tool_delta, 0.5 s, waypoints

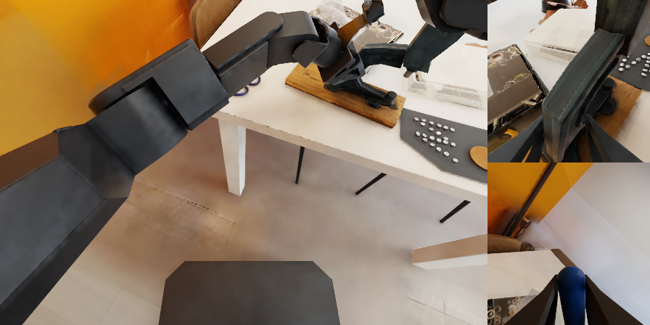R 177 47 461, -11 -17 98, 71 -71 -4, 27. L 247 305 419, 86 47 19, 15 13 -98, 43. Base. Camera 383, 0 87 50, 100 0 0

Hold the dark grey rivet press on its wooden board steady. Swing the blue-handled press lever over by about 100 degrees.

R507558479483512523498 L500500500500500500493
